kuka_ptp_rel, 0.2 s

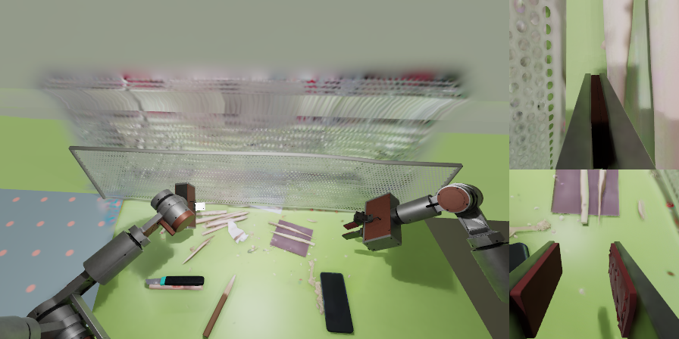R joints 125 -56 -111 -88 70 88 -49, 468 -291 130, 20 54 -82, 94 -35 0, 30. L joints -107 -89 132 -85 6 72 43, 620 235 36, 51 -7 -86, -86 -8 -50, 0. Torso joints 84. Base. Camera 61 -1 814, 71 1 -71, 0 -100 -1

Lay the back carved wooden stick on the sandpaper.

R: GRIP(30.2)
L: PTP_REL {A1 -2.56, A2 0.55, A3 -1.62, A4 0.88, A5 -6.58, A6 1.94, A7 2.77}
